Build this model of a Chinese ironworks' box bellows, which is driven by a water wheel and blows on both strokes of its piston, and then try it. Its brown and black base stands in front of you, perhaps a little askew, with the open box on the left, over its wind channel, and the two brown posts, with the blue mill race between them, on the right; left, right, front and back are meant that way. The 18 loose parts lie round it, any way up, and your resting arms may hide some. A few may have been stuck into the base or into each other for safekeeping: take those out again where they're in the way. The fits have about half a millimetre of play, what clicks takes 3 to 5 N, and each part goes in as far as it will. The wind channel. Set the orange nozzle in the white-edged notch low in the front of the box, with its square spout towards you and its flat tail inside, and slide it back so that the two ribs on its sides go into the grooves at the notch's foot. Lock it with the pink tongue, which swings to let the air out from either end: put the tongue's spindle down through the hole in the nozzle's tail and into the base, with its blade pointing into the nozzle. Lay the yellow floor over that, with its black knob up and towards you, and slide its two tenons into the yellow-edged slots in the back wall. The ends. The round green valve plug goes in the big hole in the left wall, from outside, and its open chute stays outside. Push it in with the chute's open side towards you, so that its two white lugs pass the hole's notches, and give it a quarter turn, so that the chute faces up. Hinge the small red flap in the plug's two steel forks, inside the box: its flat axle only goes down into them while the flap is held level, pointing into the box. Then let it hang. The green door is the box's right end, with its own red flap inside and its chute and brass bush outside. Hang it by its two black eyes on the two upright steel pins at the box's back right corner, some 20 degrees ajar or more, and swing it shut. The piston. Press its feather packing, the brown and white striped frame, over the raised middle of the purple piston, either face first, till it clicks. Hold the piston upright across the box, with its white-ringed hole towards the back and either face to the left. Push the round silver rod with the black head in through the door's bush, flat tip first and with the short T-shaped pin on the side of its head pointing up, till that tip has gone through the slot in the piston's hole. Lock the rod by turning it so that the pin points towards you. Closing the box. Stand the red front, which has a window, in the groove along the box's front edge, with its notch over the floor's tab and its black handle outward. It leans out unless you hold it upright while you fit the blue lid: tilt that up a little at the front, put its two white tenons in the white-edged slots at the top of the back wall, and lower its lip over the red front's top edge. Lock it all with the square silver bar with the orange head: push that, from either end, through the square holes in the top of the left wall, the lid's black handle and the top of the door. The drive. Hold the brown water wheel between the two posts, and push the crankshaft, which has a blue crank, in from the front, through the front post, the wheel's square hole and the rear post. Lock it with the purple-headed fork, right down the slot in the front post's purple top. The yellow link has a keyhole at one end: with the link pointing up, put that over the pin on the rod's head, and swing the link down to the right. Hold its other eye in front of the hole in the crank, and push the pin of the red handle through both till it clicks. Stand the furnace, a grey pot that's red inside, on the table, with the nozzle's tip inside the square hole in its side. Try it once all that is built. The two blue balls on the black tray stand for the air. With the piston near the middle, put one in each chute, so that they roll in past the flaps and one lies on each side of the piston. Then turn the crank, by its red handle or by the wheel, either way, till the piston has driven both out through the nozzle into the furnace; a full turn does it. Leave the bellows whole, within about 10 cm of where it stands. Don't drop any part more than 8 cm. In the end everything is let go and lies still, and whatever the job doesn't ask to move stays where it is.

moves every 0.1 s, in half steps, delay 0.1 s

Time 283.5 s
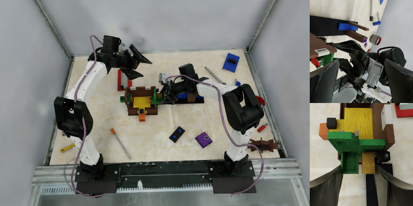C559 R495716384410544503503498600052 L482680404567560544553420528076

R494508501496516491490
R496508500496516491490
R496508500496514491490
R496508500495514489490
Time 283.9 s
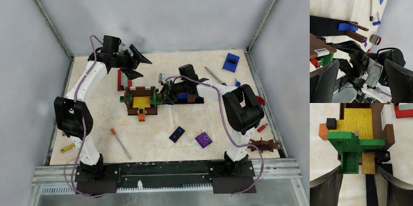C559 R495716384410543505504498600052 L482680404567560544553420528076

R496508502495514489490
R496508502495514489490
R496508502495514489490
R496508502495514489490
R496508502495514489490
R496508502495514489490
R496508502495514489490
R496508502495514489490
R496508502495514489490
R496508502495514489490
R496508502495514489490
R498506501496508493490
R500504500498504496490
R500504500
R501502502501502497490
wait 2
R501504502499502498524
R501502502499502498524
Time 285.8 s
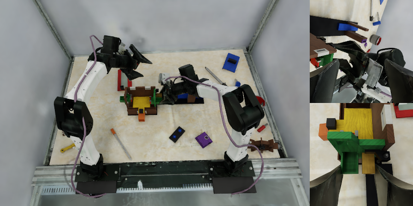C559 R495716384410543505504498600052 L482680404567560544553420528076

R501502502499502498523
R499498507
R499496507
R499496507
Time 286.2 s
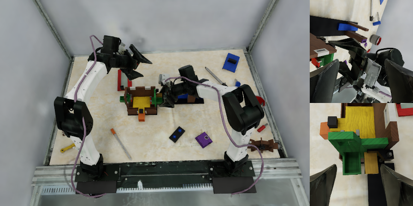C559 R495717383410544504504499600074 L482680404567560544553420528076

R499494507
R517478507
R534462506
R547446506
R553426508506500504500
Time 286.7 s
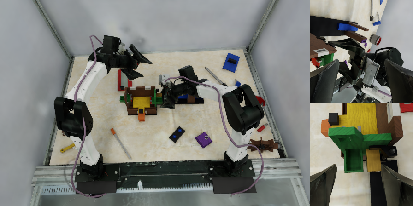C559 R498718382412547503505503600074 L482680404567560544553420528076

R539422507510498506500
R519432502511496508500
R505450496509492509500
R501462493508492507500
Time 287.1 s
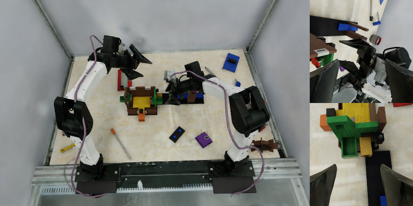C559 R503713384412548506507502600074 L482680404567560544553420528076

R498462496509494509500
R497460499509494509500
R498462501509496509500
R499468503508496507500
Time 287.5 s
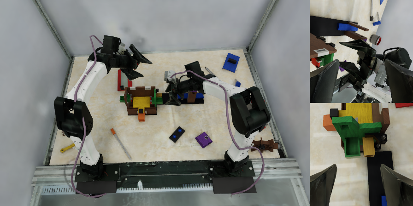C559 R503711383411546504505500600074 L482680404567560544553420528076

R500482504504498505500
R502494504
R501504502
R502508499
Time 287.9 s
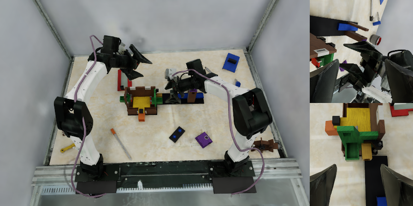C559 R502707383410544504504498600074 L482680404567560544553420528076

R502508499
R502508499
R502508499
R502506499
R502506499
R502506499
R500506500
R500506500 L470516503506504513514
R500506500 L439530508515508526514
R500506500 L394552507524514544510
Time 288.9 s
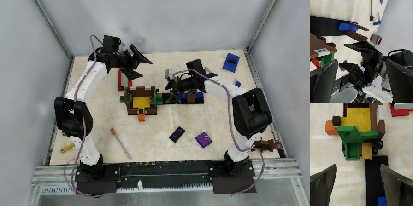C559 R503707383410544504504498600075 L481680403567561543556421525089

R500506500 L357570508531518558500
R500506500 L333580499532524569500
R500506500 L327578487531532576500
R501506502 L328568475529540577500
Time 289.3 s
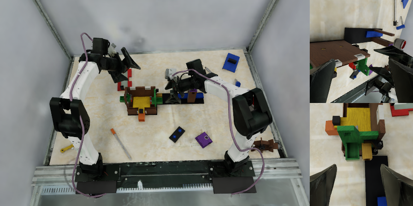C559 R503707383410544504504498600075 L459691405553571546576436511089

R500506500 L328564466525544579500
R500506500 L328562453518548578500
R500506500 L327560447511552577500
R500504500 L328556435504558576500
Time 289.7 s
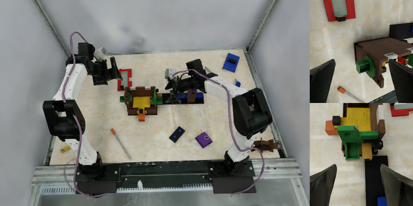C559 R503707383410544504504498600075 L435699400537581545593464489089

R500504500 L329552428498562574500
R500504500 L333548414491568573500
R500504500 L339544407485572570500
R501504502 L346540399481576565500
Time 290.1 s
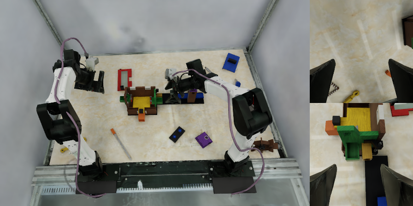C559 R503708383410544504504498600075 L411707391521591537593493463089

R500504500 L352538394475580559500
L364536386470582553500
L375534385465586546500
L393538385463586538500
